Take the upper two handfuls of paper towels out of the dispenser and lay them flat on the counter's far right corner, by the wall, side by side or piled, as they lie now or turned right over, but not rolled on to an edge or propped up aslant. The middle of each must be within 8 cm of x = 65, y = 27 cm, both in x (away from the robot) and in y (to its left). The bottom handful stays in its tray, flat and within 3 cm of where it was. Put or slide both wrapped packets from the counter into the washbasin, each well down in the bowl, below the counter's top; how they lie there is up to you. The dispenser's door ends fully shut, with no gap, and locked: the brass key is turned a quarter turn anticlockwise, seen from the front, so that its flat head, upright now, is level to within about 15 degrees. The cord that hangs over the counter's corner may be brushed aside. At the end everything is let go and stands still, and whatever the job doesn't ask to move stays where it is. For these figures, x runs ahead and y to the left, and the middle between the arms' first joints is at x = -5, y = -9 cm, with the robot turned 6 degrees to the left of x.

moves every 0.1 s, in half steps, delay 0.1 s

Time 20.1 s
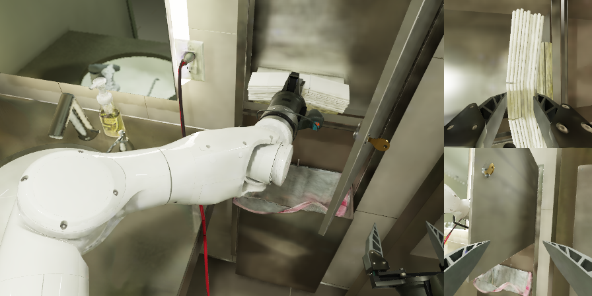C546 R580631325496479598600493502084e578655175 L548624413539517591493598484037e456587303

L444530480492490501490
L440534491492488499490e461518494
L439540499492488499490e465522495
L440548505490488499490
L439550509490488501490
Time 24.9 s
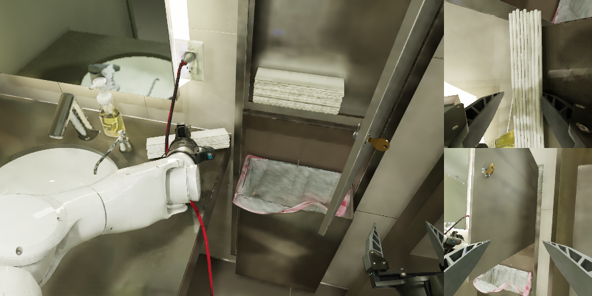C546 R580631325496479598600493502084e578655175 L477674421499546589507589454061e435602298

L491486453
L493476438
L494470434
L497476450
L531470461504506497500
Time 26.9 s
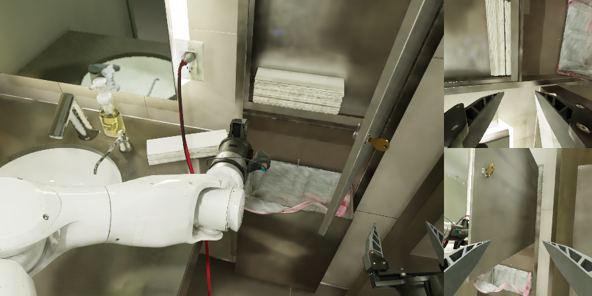C546 R580631325496479598600493502084e578655175 L517649403523529593497596471061e437594299

L576470507510514501500
L549480505506508499500
L550482507506508499500
L561478513506512499500
L575474513508514499500
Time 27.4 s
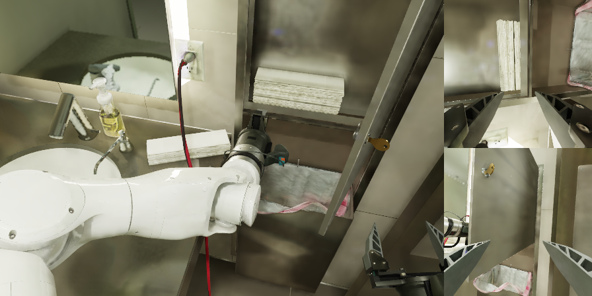C546 R580631325496479598600493502084e578655175 L530643406531523592495597478061e444593301

L546482509506508499500
L542488522504506499500
L548490539504506501500
L555488542504508501500
L538494527502506500500
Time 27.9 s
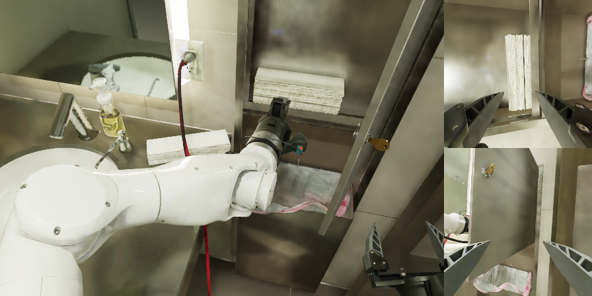C546 R580631325496479598600493502084e578655175 L543638413537518591494598483061e454594303

L520500527
L519504530
L517504530
L515504522
L513504518
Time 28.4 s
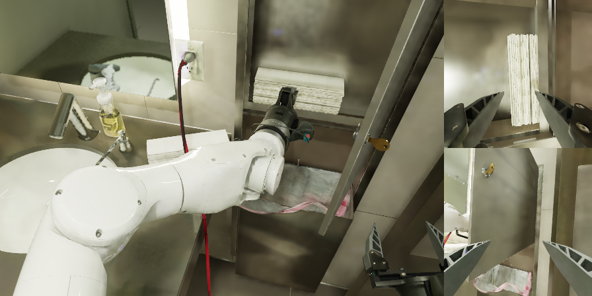C546 R580631325496479598600493502084e578655175 L548637420539517591494599484061e462595305

L512504514
L510506511
L509506509
L510506511
L510504511
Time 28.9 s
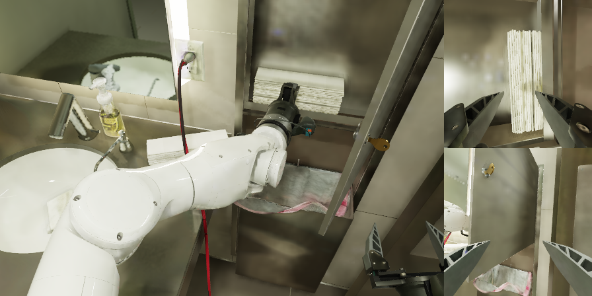C546 R580631325496479598600493502084e578655175 L549637425538517591494599484061e466597305

L507504505
L506504499
L506506497
L506506497
L504506497
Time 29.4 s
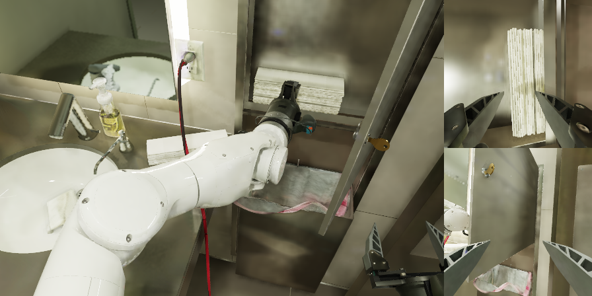C546 R580631325496479598600493502084e578655175 L550637426538517591494599484061e468598305

L504502497
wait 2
L510500513
L520498527
L518498538
L514500536
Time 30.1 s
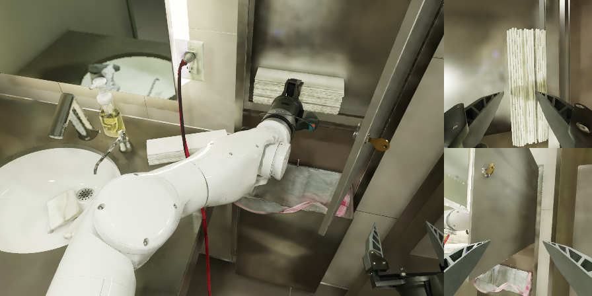C546 R580631325496479598600493502084e578655175 L553637429539518590494598483061e473600304

L507502531
L506502525
L505500519
L503498518
L500498512
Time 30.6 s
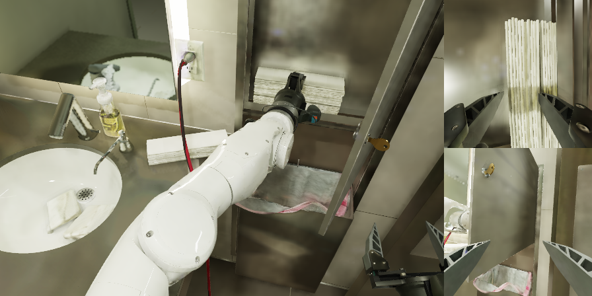C546 R580631325496479598600493502084e578655175 L555638436539518590494598483061e485606302

L499500506502500500460
L498500502502500500460
L496494503502498500460
L496494503500498500460
L498492502500500500460
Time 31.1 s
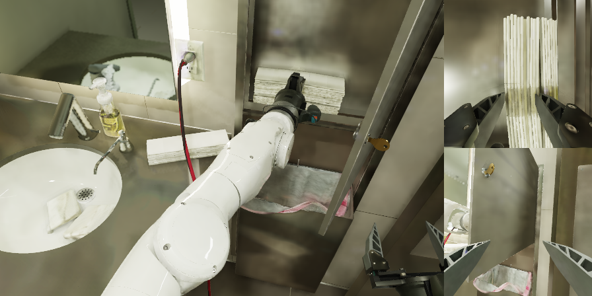C546 R580631325496479598600493502084e578655175 L555639437539518590493598483047e489608300

L498492502502500500460
L498496502
L495488497
L495480493
L497482494
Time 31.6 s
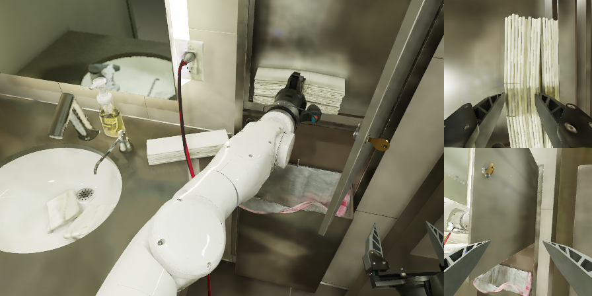C546 R580631325496479598600493502084e578655175 L555637436539518590493598484047e487607301

L500488498
hold
hold
hold
hold
hold
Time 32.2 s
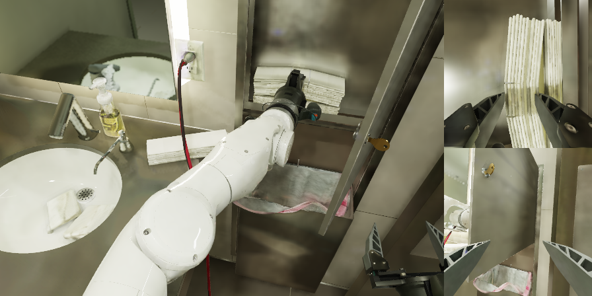C546 R580631325496479598600493502084e578655175 L555636436539517590493598484047e483604302

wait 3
L492496471
L486494444
L488492449
L486492449
L485498438
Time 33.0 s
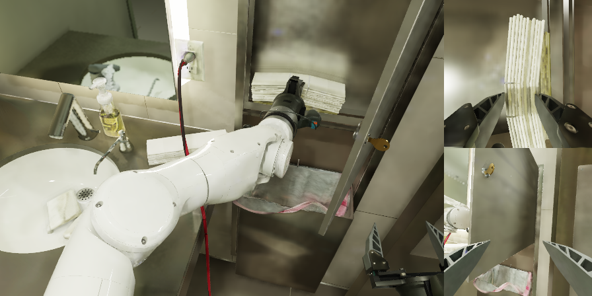C546 R580631325496479598600493502084e578655175 L552635427539517591493599484047e471597304

L485502427
L489498451
L479502457498498500490
L462506451
L459514443500496500490e438508491
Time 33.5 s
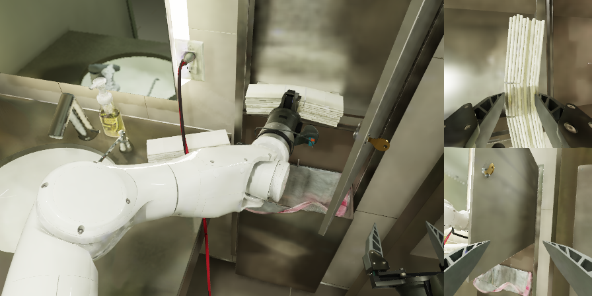C546 R580631325496479598600493502084e578655175 L547635413538518591493598484046e458593304

L445520468500490500490e448518492
L438530489498488498490
L429534500498486500490
L454524501498492500490
L456526501498492498490
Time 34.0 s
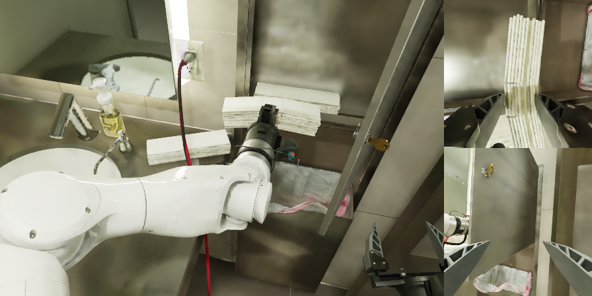C546 R580631325496479598600493502084e578655175 L532640408529517594495598483046e447596302

L444528502498488500490
L430536504498486500490
L456524503500492500490
L454528501498490500490
L444528502498488500490
